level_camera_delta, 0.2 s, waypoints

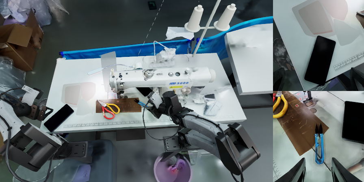R 74 796 367, -63 62 46, 58 0 81, 39. L -467 689 310, 20 84 50, 93 -1 -36, 98. Camera 851, 0 86 50, 100 0 0

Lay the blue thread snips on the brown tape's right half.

R496503504500500500499 L500500500500500500501
